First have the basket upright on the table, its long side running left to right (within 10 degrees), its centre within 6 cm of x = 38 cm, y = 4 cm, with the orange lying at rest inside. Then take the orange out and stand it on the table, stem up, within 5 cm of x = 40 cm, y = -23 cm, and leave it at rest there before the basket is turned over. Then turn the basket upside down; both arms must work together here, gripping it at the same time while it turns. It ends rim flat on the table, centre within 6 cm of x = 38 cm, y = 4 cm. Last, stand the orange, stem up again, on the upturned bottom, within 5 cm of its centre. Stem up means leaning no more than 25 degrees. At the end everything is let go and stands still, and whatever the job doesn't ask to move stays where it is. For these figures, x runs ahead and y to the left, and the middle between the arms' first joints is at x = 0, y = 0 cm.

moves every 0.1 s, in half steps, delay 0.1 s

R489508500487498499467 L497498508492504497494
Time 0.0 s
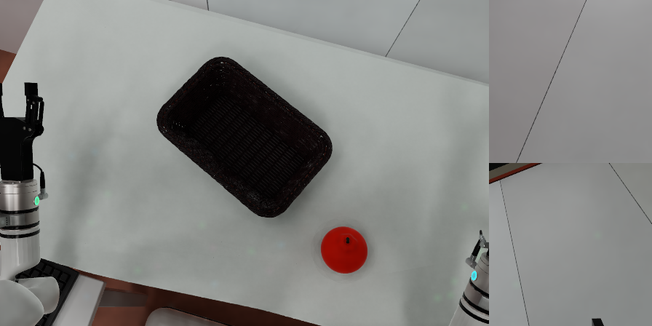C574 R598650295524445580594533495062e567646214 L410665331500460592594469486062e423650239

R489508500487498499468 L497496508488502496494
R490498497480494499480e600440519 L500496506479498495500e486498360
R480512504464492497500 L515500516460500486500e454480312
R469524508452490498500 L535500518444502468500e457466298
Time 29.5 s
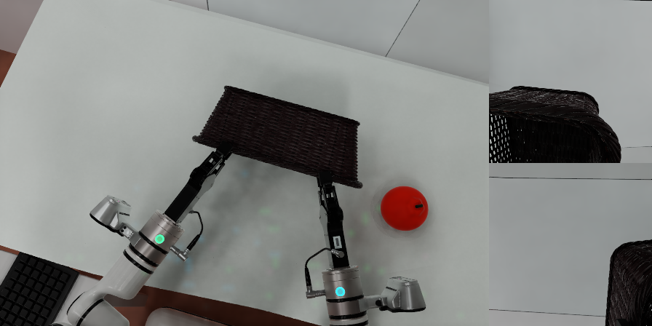C574 R528685297486491599502600510019e555644227 L491685308561491579496400491018e420649221

R484572438476502505500 L474570439480498508500
R488564449481502505514e508518456 L480564450480500508514
R489566457481500505506e512518454 L485566456479500506508
R497566465477502507500 L489566466477500507500
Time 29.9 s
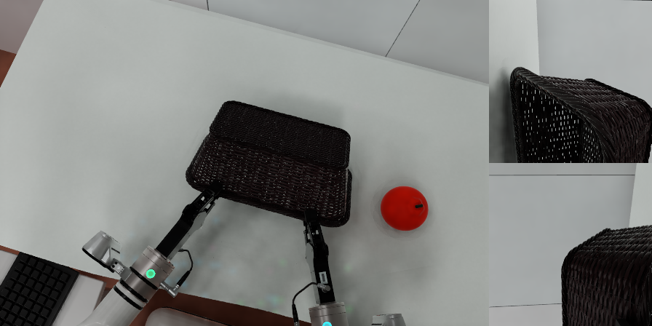C574 R524700285485507599498600493026e555648220 L487700297560506579502400506026e418648214

R502564473475504508500 L491568471475500508500
R502558482477502507500 L491564478475500508500
R505550490481502505500 L491558482477498507500
R507540495484502504500e522500489 L494540491483498505500e486498508
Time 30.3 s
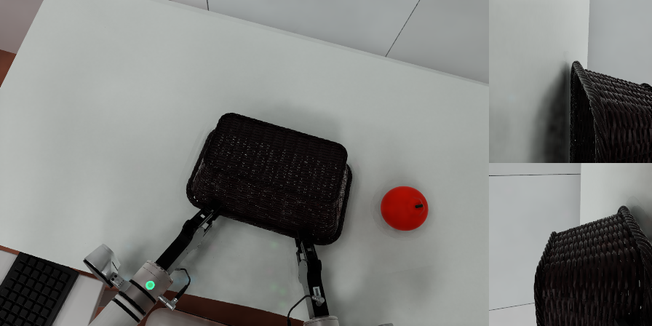C574 R523713280485523596493597476023e556649217 L485713292560523577507403524024e416647212

R506532500486502503500e523498489 L496534495486500503500e486500514
R507524497490502502500 L497524499490500502500
R507516502494502502500 L499518498493500503500
R508506503 L498508501
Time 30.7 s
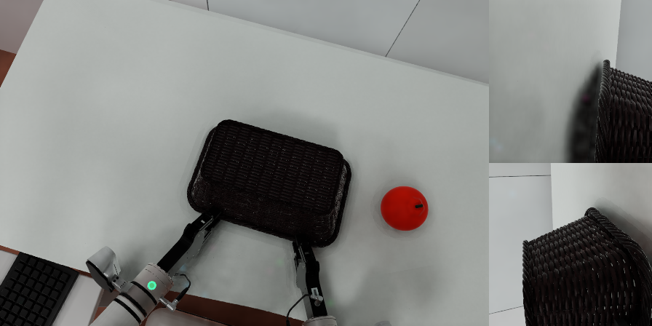C574 R523719279484530594491594468023e558649216 L485719291559531575509406532024e415647213

R509500505 L497500503
R509498505 L497498503
R506498504 L497498503
R506496504
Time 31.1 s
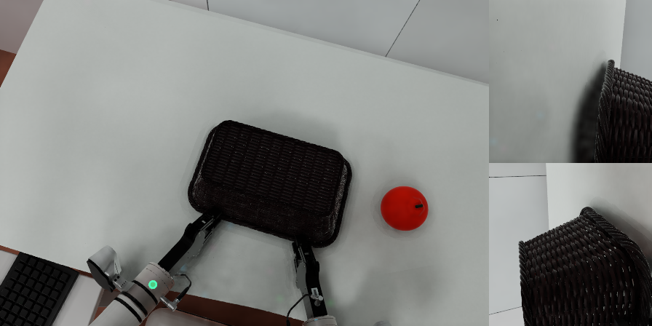C574 R523719279484530594491594468023e558649216 L485719291559531575510406532024e415647213

R506496504
R506498504
R503498503
hold
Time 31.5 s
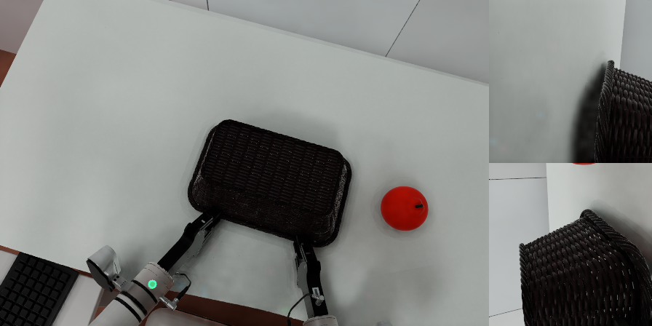C574 R523719280485530594491594468023e558649215 L485719291559531575509406532024e415647213

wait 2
R498498494 L498500494
R496500489 L497500488
R500492472496500500507 L488494475
R503480458494500500507 L477488464
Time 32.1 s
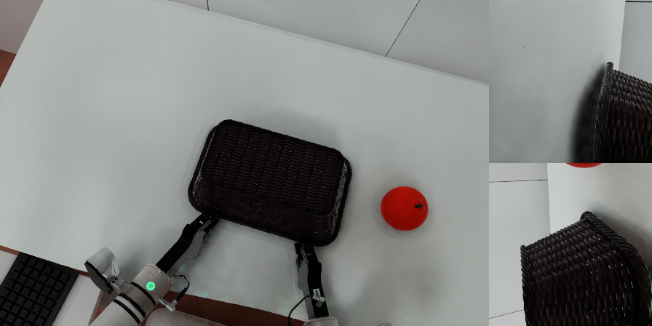C574 R523718277486531594490594468025e562647217 L484718290559530575508406532024e412645210

R531452470474502504505e593450541 L452466476491498504500
R553430488455504505500e628406581 L432442490484496508500
R583414515448506505500e634356604 L428440498484496508500
R598420524446506504500e616312603 L432456497482496509500
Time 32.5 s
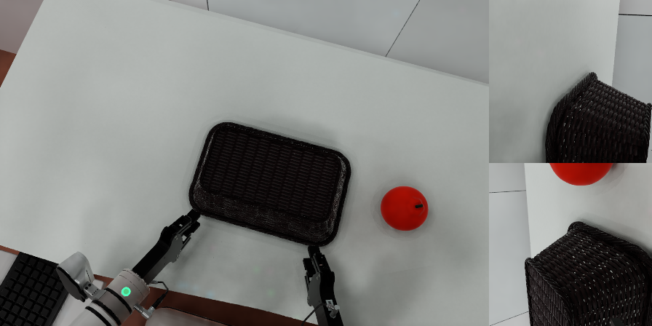C574 R531707272486555582484581443030e578629227 L473707288556538574510409539024e402636202

R606434534447504502500 L452468499488496507500
R610446538449504501500 L467478498491498506500
R613444541451506500500 L485494495495500504500
R610442538449508503500 L495500498
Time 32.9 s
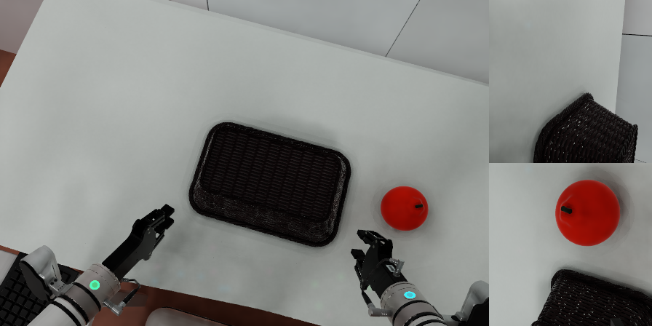C574 R551697277486583554480550416030e589588240 L466700288553544573512411544024e395629198

R592454543448508503500 L499506496
R579464548446508504500e426408525 L500504496
R547480559451504506500 L500504496
R533502551454500503500 L499504496
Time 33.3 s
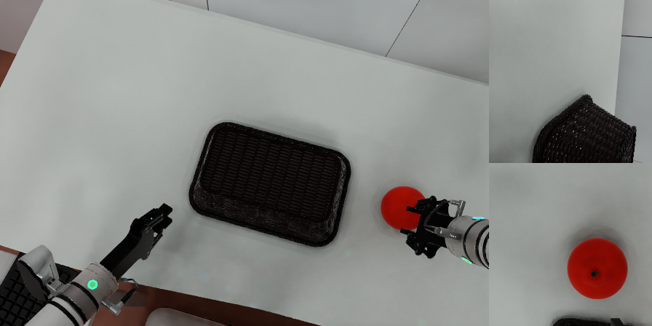C574 R568691287485596523473518406030e581566243 L465701288553544573513411545024e395629197

R509516533465500503500 L501504497
R500520515475500503500
R499516498486500501500e501542513
R499510492e509518501
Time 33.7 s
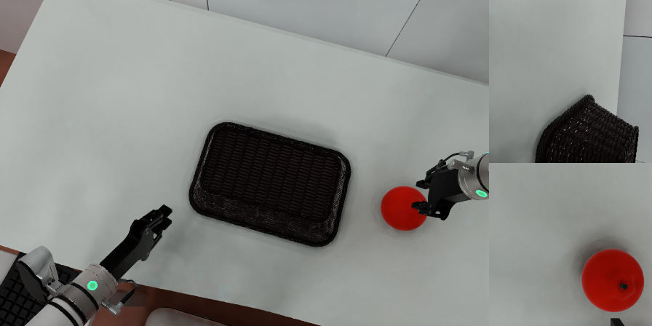C574 R569693294483598506471501404030e575573251 L465701288553545572513412545024e395629197

R503506490
R505502496
R502502495
R502502495
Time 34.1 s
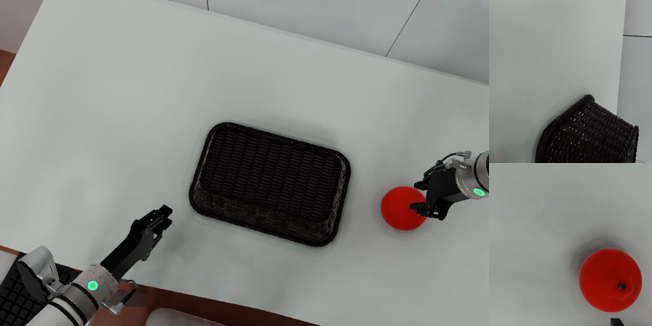C574 R569693293483599505472500404030e576576251 L465701288553545572513412545024e395629197

R503502497
R501502497
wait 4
R510516498
R522530496502500499500
R523540493501500497500
R520544496
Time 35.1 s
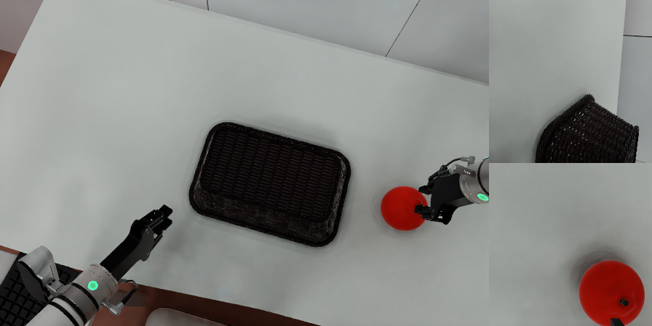C574 R573698292485599505472501404030e578579250 L465701288553545572513412545024e395629197

R510538498e524536490
R502530499502500499500e525532488
R506522498
R502514499
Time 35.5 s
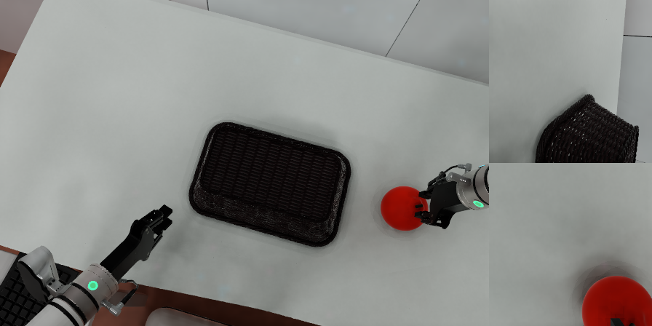C574 R576705291486599505472501404030e580585249 L465701288553545572513412545024e395629197

R494506502501500502470
R496502506501500502470
R495500504501500502483
R494500502
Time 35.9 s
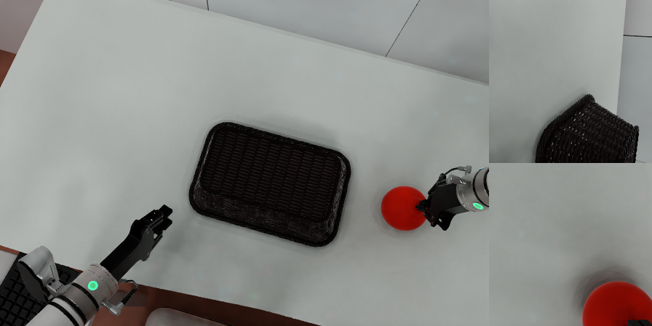C574 R576706291486599506472501404001e581586249 L465701288553545572513412545024e395629197

R494498502
R494498502
R497498503
R500478504
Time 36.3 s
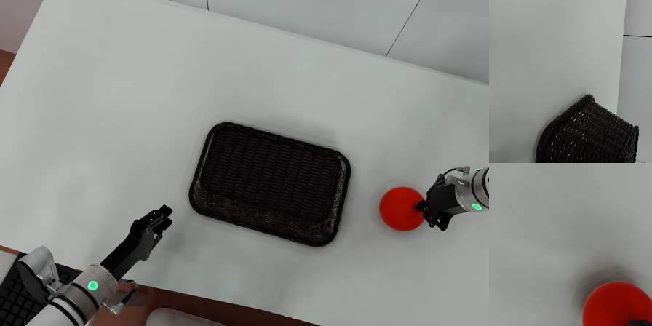C574 R575706291485599505473501404001e581585249 L465701288553545572513412545024e395629197

R499460503
R501424504
R501400504e512424476
R497388508e504420473
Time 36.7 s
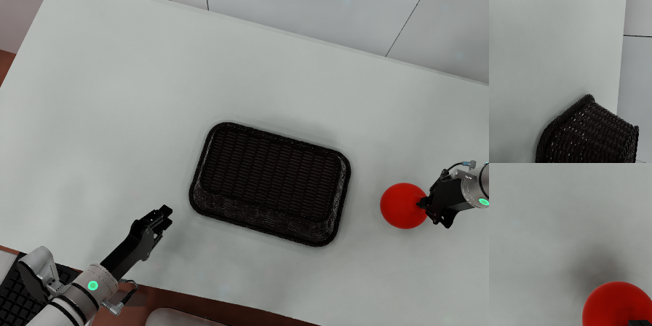C574 R574692291485599505472501404001e581576247 L465701288553545572513412545024e395629197

R485386510
R477406511
R478426509
R487462501
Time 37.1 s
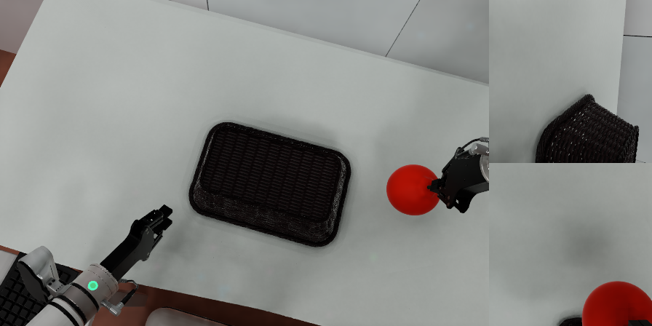C574 R569673293485599506472501404001e580564244 L465701288553545572513412545024e395629197

R501486502
R506500498
R506500498
R504500499
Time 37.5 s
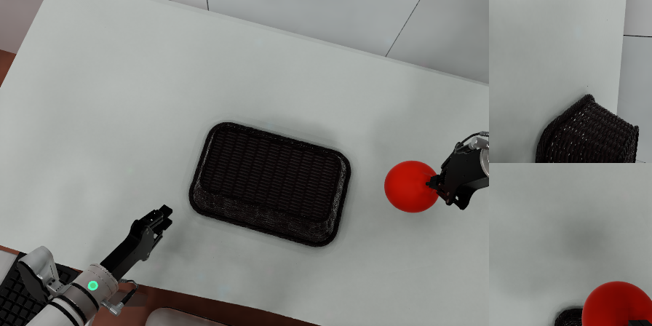C574 R568672293485599506473502404001e579562243 L465701288553545572513412545024e395629197

R504500499
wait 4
R480500504500502500499
R458500508500504500499
R420502516499504503499
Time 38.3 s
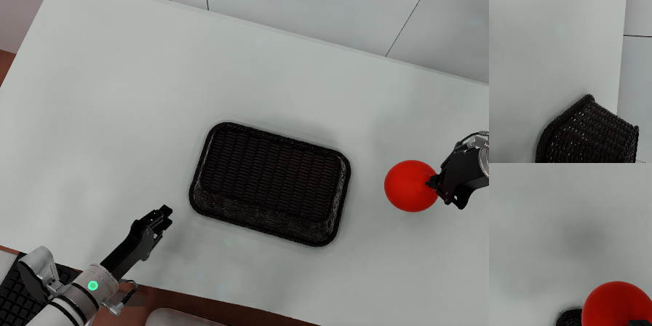C574 R565671294485599506470502405001e576561245 L465701288553545572513412545024e395629197

R398502521499506503499
R382504523498506501499
R380504523498506501499
R378504524499504503499
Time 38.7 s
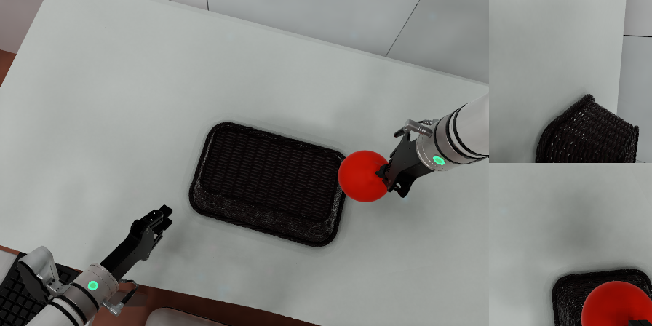C574 R543672298485599506463500407001e565561250 L465701288553545572513412545024e395629197

R380504522499504503499e434520528
R379504520496504501499
R384508518496504501499
R406518511
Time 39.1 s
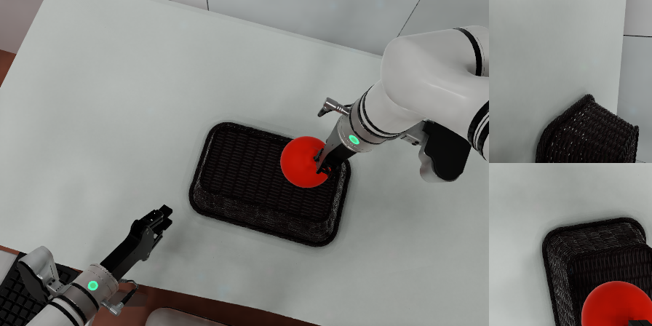C574 R521672304484599506457499410001e552565255 L465701288553545572513412545024e395629197

R429528504498500501499
R461532500
R477530496e497528510
R490522497e509522507
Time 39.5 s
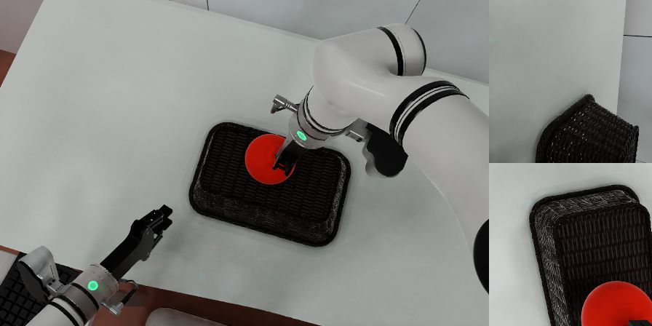C574 R511677305484599506457498410001e544570257 L465701288553545572513412545024e395629197

R499518498
R497510497
R493504498
R493502498499500503529
